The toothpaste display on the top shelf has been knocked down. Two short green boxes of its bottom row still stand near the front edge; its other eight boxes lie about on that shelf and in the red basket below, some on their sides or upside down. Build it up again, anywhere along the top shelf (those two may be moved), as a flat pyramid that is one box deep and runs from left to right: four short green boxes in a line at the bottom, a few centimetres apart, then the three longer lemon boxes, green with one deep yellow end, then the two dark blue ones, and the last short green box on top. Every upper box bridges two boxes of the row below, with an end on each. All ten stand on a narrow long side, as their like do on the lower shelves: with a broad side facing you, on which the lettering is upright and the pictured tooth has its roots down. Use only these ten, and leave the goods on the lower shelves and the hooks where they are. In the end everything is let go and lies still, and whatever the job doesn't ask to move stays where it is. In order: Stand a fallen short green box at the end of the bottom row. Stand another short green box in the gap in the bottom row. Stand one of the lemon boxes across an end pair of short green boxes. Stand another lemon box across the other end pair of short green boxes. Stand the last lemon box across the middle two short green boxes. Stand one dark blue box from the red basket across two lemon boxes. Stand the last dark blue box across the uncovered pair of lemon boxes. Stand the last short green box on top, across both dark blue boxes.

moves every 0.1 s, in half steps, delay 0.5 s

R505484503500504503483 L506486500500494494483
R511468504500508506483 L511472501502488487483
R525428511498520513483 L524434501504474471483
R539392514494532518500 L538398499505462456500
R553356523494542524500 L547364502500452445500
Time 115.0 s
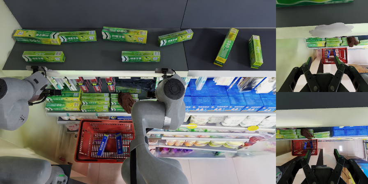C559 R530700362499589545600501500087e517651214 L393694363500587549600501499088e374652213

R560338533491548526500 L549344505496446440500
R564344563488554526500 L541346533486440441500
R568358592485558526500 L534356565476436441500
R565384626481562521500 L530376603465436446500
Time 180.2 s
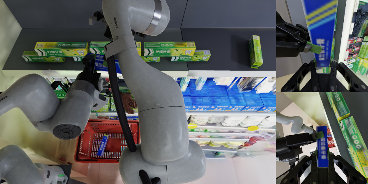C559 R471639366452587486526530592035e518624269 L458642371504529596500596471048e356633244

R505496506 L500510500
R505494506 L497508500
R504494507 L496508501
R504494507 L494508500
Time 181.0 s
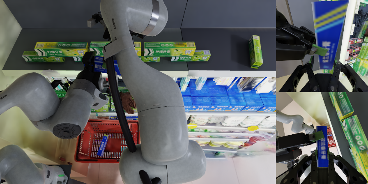C559 R470640365454587483525531592035e518624269 L459641371505529595500596471073e356632245

R502494506 L494504500
R502496506 L496502498
R501498504 L496500498
L496498498
L496498498
L497498497
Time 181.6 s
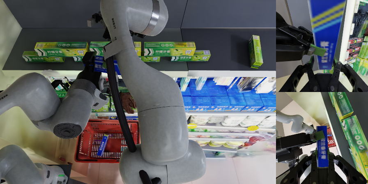C559 R470640365454587484526530592035e518624269 L459641371504530595499596470073e356632245

L497498497
L497496497
L496496498
L496496498
L496496498
L496496498
R498504513 L496492483
R496510527 L496488467
R500516550503494503490 L494478447501504504500
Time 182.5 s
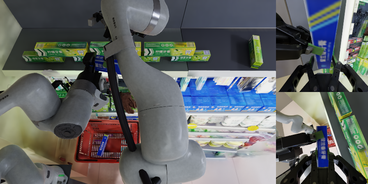C559 R471640366454587484526530592035e518624270 L459642371504530595499595470073e356633245

R503520568504486505490 L494472429499506508500
R530490563512476508490 L495506433498514525500
R557458554519468510490 L498542442495520541500
R590428557529466509490 L503602466491526560500
R613408562536468509490 L505642485487528574500
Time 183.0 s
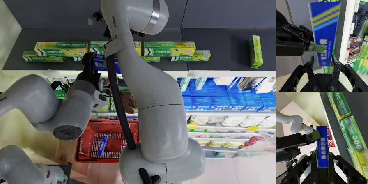C559 R470640368453587485527530592035e518624272 L458639369503528596498596473073e355634243

R623424579538472504490 L509668498486530583500
R624448597535476501490 L512676505488534584500
R604486595526480499490 L518676509488536584500
R584512589518482500490 L522680510488538584500e528474536
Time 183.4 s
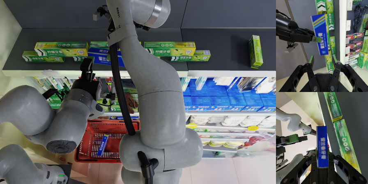C559 R476639378453587486516524596035e518625280 L458640360505526596479595475073e350636241

R553522565511484501490 L525682511488538584500e542468543
R533518542507486502490 L526682509486538583500
R514504520505488503490 L525682511486540583500
R504494505504490505490 L523682509486540583500
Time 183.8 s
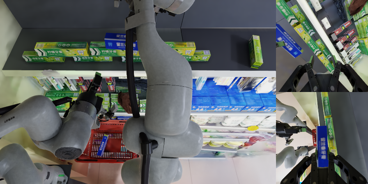C559 R496629390453588499507505600035e519626290 L456664360504533594438575476073e349636243

R498488494504492505490 L522682507488542581500
R498488491502492506490 L518684509485542581500
R498492491502492506490 L515686505485544581500
R498494491502492506490 L512688505485544581500
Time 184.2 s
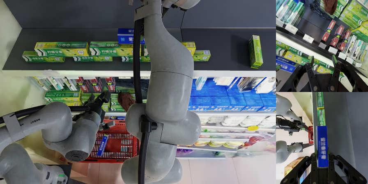C559 R503633399455589500504502600035e520628298 L456687360504539592412545485073e352633246

R498496494502494506490 L508688504484546580500
R498496494 L507690499484546580500
R499498496 L505692496482550578500
R497500497 L502692493482552578500
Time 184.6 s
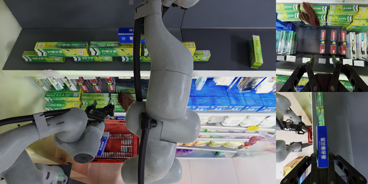C559 R504633399455589500502501600035e520628299 L456715360505544590400498506073e363628255

L498692491482552578500
L497692490481554577500
L496690493483556575500
L495692497484556574500
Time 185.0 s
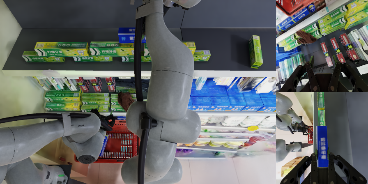C559 R504632399453588500500500600035e521628299 L455740360506550587413460529073e377625268

L489694499486558573500
L483696501486560573500
L479700503486560573500
L474700504487562571500e602620647
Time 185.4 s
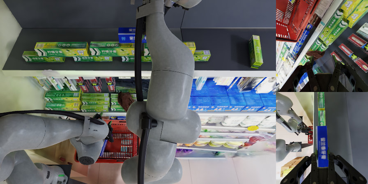C559 R504632399453588500499500600035e521628299 L452764358509557581446434552073e392627283

L471698506487564571500e595630637
L468700506489566570500
L464698507489568570500
L461696507490570569500
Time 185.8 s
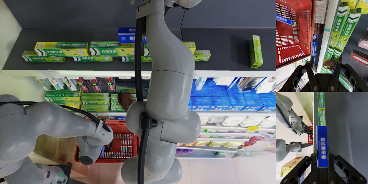C559 R504632399453588500499500600035e521628299 L449788356511565576492425565073e406636301

L460696505492572567500
L460694500492576567500
L461692497492578567500
L459690495493580566500
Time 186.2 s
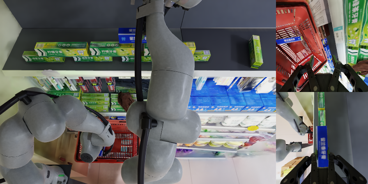C559 R504633399453588500499500600035e521628299 L445812357512572569540433563073e418651317

L455688496495584565500
L451686497496586564500
L446676496498584559500e584680447
L444666495500580555500e581680426
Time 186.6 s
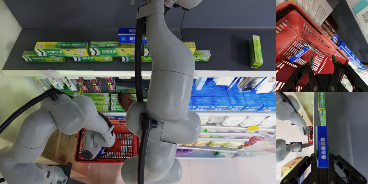C559 R504632398453588500499500600035e521628299 L440836358512577562579454541073e428670326

L452634496502566543500
L464606494503554534500
L472568495501534523500e539586435
L477540501500518516500e525552455
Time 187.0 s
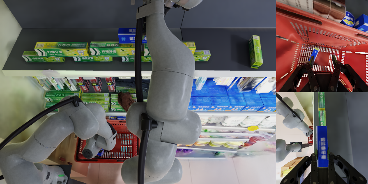C559 R504632398453588500500500600035e521628298 L435859358513582556598482504073e437691326

L478520508499510511500
L480510507498504507500
L477508507
L474508504
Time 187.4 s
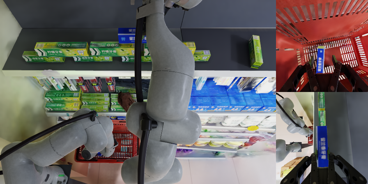C559 R503632399453588500499500600035e521628298 L431875357515583554597498476073e445708318

L479508503
L486510499
L493508498
L499506496
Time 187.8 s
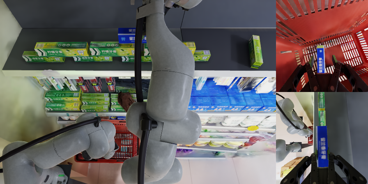C559 R503632399453588500499500600035e521628298 L431877357515583553596501472073e447712315

L503502497
hold
hold
hold
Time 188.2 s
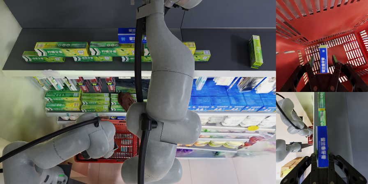C559 R503632399453588500499500600035e521628298 L428877358513584553596503472073e447713315

hold
hold
hold
hold
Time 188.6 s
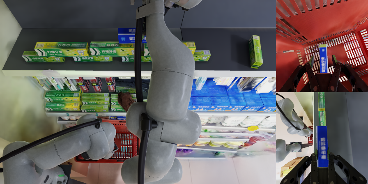C559 R503632399453588500499500600035e521628298 L428878357513584553596502472073e447714314

hold
R501510502 L501512507
R503518503497502500490 L503524516
R504532502 L505552525e493558495
R504540499 L504578533e485586497
R505542496 L502594533
R504540492 L500602531
R505530488 L498590523
R505520488 L498576520
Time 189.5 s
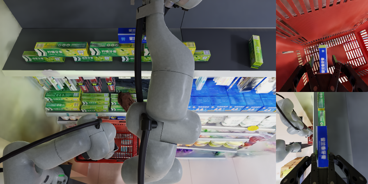C559 R503634399452588500500500600035e521628298 L429879359513584553596502472073e447716314

R507512486 L497550515
R508508491503496495490 L499530511e489532499
R509506492503496495490 L499516508e494518500
R508508494503496495490 L500508506
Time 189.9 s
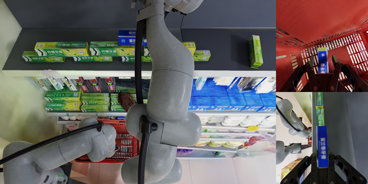C559 R503639400451587499502502600035e520627296 L430890363514584552596502471073e445725314

R506506495502498496527 L498506504500496500460
R505504496502498499527 L497506503500496500460
R503502497500500500527 L496506501503496500460
R503502500500500500519 L496504501503498500460
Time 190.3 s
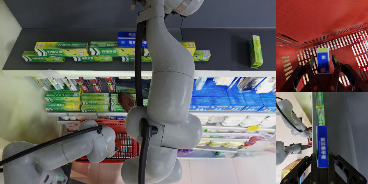C559 R503639400451587500502502600035e520627294 L430896364514584552596502471073e443732314

R503502500500500500506 L496504501503498500460
R503504503 L497504503503500500466
R503504503 L497504503503500500466
L497504503503500500466
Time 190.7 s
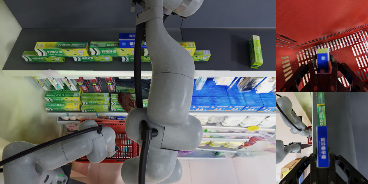C559 R503640399452588500501500600055e520626293 L430896365514584552596502472044e443732314

L497504503
L497504503
L498504501
L498504501
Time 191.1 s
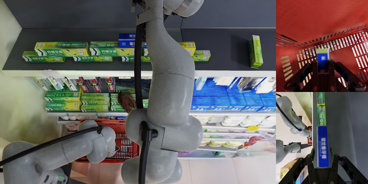C559 R504640399452588500501500600062e520626293 L430896365513584552596502472035e443732313

L498504501
L498504501
L498504501
L498504501
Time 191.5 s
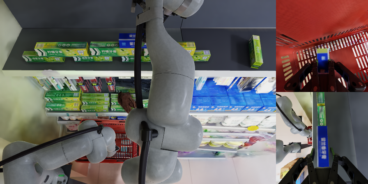C559 R504640399452588500501500600062e520626293 L430896365513584552596502473035e443732313

L498504501
L498504501
L498504501
L498504501
L498504501
L498504501
L498504501
L498504501
L498504501
R503484500 L497488497
R507468502 L498472494
R511450501 L496436493502484493490
R513436502 L497400490504464486490
R510426505500506503500 L503350485508438475490
R505418509500514506500 L517310477510422465490
R539434512498532510500 L527284464515412459490
R573450512496546511500 L526274454516410455490
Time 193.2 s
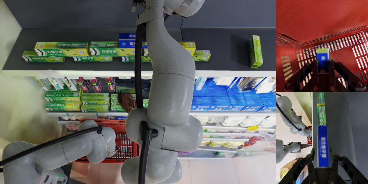C559 R505638398453588501501499600062e521627294 L429896365512584553597502475035e444730314

R621476510495560512508 L521272448521410453490
R652492509496568514508 L513274447524410451490
R667506511497572515508 L507278447525412450490
R668516506499572517500 L506282448528414450490
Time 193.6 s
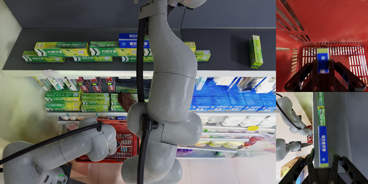C559 R509628398454589505505497600062e522628298 L429881366503579562599489510035e446718314

R664524502500572518500 L504282449530414448490
R662526499500570518500 L504282449531416447490
R661528497501570517500 L505284451531418444490
R662530499501570517500 L505284451531420444490
